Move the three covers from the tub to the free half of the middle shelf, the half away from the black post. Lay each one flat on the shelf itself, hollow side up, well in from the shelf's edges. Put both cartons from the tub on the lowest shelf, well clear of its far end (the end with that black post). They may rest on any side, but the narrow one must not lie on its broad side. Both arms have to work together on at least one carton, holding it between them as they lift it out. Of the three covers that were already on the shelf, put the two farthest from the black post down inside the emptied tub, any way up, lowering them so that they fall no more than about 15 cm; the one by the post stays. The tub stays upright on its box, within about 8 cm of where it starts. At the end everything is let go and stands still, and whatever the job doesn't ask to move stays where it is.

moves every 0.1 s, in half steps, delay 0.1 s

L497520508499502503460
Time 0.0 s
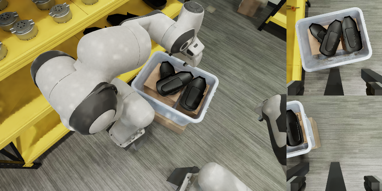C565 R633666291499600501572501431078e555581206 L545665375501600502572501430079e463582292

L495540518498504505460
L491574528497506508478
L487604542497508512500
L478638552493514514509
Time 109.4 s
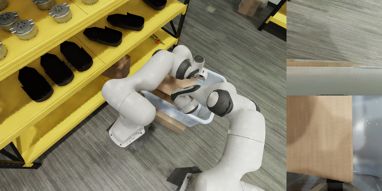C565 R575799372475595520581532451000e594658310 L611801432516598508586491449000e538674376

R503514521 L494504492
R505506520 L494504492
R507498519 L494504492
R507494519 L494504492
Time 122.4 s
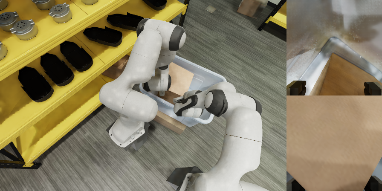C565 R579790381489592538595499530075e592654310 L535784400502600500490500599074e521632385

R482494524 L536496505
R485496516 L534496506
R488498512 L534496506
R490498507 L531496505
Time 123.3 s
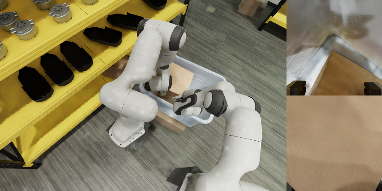C565 R578789383488592538595499530076e592654310 L538784401504600501490500599074e521632385

R494498505 L509500496
R493498503 L506500495
R493498503 L506500493
R495498503 L506500493
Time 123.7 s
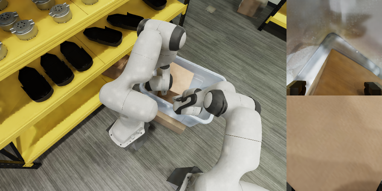C565 R578789383488592538595500531076e592654310 L538784401505600501489499599074e521632385

R495498503 L506500493
R495498503 L506500493
R492498502 L506500493
R492498502 L506500493
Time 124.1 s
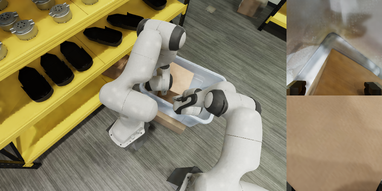C565 R578789383488592538595500530076e592654310 L539784401505600501488500599075e521631385

R492498502 L506500493
R492498502 L506500493
R487488506 L510492493
R482480509 L514484493
R481464511 L515470495498502501500
R478448515 L518454496
R475426518 L520432500498504501500
R469404519501502502500 L518414500498506501500
R462382518 L516390497497508504500
R455368512 L515374490495508504500
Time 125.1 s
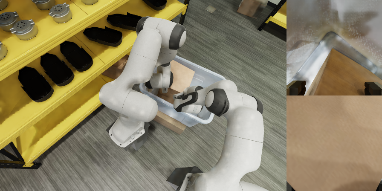C565 R579783387489591539596499529076e592649310 L540778405506600501488500599076e521625382

R451352508497502504500 L514354487495510504500
R449340504497504504500 L513342485497510504500
R445324501497504504500 L509326482496510502500
R442314499 L506316480497508499500
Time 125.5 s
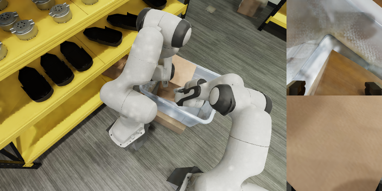C565 R578763392488592538596501528076e590633306 L539758410504600499491501600076e520608371

R438306494498504501500 L501308475498508496500
R436302491 L500304471498508496500
R431300486500506500500 L495306467499510494500
R430302482 L493308461498510492500
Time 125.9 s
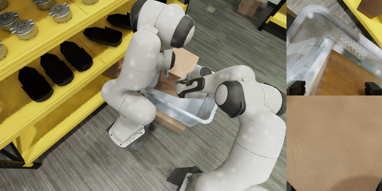C565 R575741394489592538596501526076e588617300 L536737414504600500492501600076e513592357

R426306480504504500500 L488312455499508489500
R424310479506504499500 L483316450499508489500
R416316476506504499500 L476320445501506488500
R411320476506504499500 L470324441501506488500
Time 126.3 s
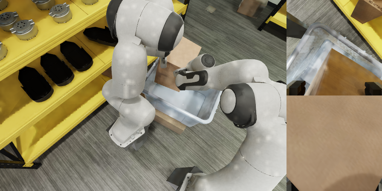C565 R568716395490592539597499526076e582601289 L530711416507600500494500600076e498580339

R400326476505502502500 L458332438502504490500
R390332479505500502500 L445342435502502490500
R379342478505498502500 L430356431501500493500
R371352479506498504500 L421368427501498493500
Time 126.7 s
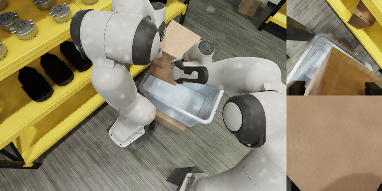C565 R555691394490592539596498528076e576589276 L517684415508600501492499600076e480576317

R362366479506496504500 L410384423501496493500
R359374483505496502500 L404398424501496493500
R353388483505494502500 L396416421500494496500
R349396485504494503500 L392430421499496494500
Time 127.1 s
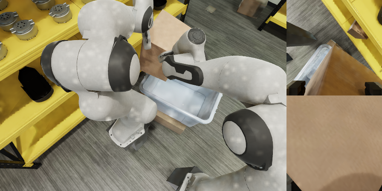C565 R535675390488592538594499533076e571585269 L497667411505600502486499599076e471578299

R344410483501494502500 L387448421496498495500e448548381
R341422482499494503500 L385460421493500494500
R339444479494496505500 L386482423486500498500
R338464475490496507500 L389498424480502500500
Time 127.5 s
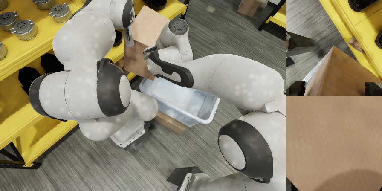C565 R516667386485593533593501538076e567584267 L477660404502600500480501598076e468582288

R347498475482500513500 L400526430471504505500
R355528478474504521500 L413546437465508510500
R378550485471508527500 L438562448459510513500
R397562493468510531500 L461572459456512514500
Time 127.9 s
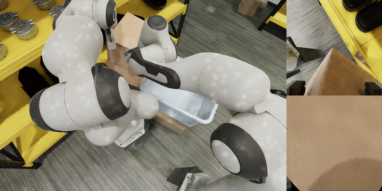C565 R495671378478596517591514538076e562587271 L456663396492599485476513596076e469581289

R416568500468512531500 L479580470454514515500
R427566504469512532500 L488584475454514515500
R434566505471512532500 L492592473453514513500
R440566504471514532500 L495596471453514513500
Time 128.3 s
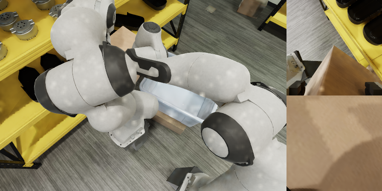C565 R487682374468595502590530531076e561592278 L450671395481593470477525594076e472578300

R444574502472514531500e507556567 L498606468453514513500
R447580501472514531500e508560569 L501614464455514512500
R453590503475512527500 L503622463459510513500
R457596507479510525500 L504628461463506511500
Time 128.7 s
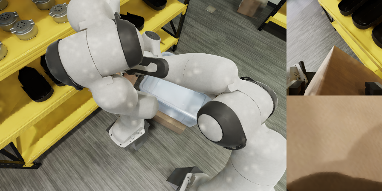C565 R481696369457589487587545521076e561600286 L446684394469584455478540589076e476576317

R461600512484506523500 L504632456469498510500
R465602514488504521500 L502634453474494510500
R467602520492500521500 L501634451477490508500
R471602523495500518500 L499634447481488507500
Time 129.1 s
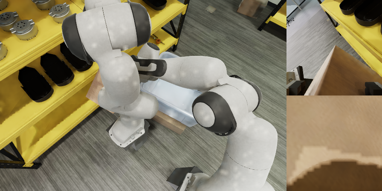C565 R478714366451584476582554518076e561610295 L444702392464576446474547584076e481578336

R473602526501498515500 L500634445485484505500
R473604528502498514500 L500632445487482502500
R474604530508496512500 L506632446495478498500
R475606532513494509500 L506630446498476496500
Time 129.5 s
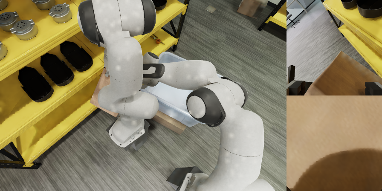C565 R477732365448580470578559521076e561623302 L442720389463573442468549581076e484584354

R478606537520492506500 L508628447506474495500
R480608538527490501500 L510626447512474492500
R480600543533484495500 L515618447517470490500
R483594543537480494500 L516608444522468490500
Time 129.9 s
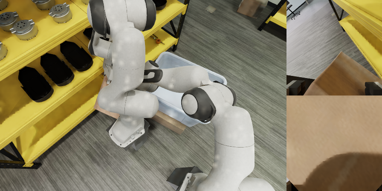C565 R477750367447580473574559531076e560635307 L440738386470577444461543581076e485593367

R482574546539478493500 L517590441524466489500
R480556547539476493500 L517572439524464489500
R479538545539472493500 L521554437523462487500
R477526544539470493500 L525542440523460487500
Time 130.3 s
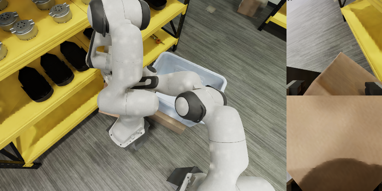C565 R478762371452585480570552549076e557644308 L437751383480585451450534579076e480600375

R474516543538468495500 L529532440524460489500
R472512540536468496500 L530528442524462489500
R469510537535468499500 L534524442524462489500
R467508533535466499500 L538522444522464490500
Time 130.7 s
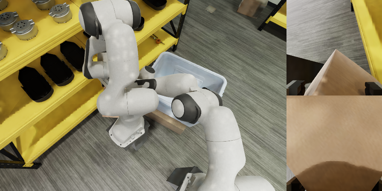C565 R478766376455588486561542567076e555649308 L436756379492591460435526572076e471602375

R465508530533466500500 L539520446523464492500
R462508527533466500500 L539518451523466493500
R458508524531466501500 L539518455524468495500
R455508521532464503500 L539518457524468495500
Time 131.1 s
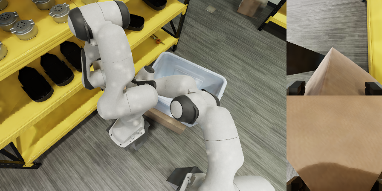C565 R479768381457590492549531581076e554654308 L437760374501596471423520561076e461604373

R449508519532464503500 L537518461525468497500
R447510519531464505500 L537518465525468497500
R440514517532466507500 L531520472527470501500
R436516519533468509500 L528524480528472502500
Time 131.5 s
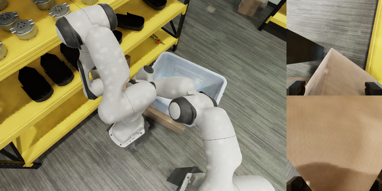C565 R477770387455589499532517593076e553660308 L437764370505599486413511548076e447609369

R432522521535474512500 L518528491529476504500
R430528524535480512500 L512532501529482506500
R434544520530488512500 L503544507527490505500
R441556515525494510500 L497556512522498505500
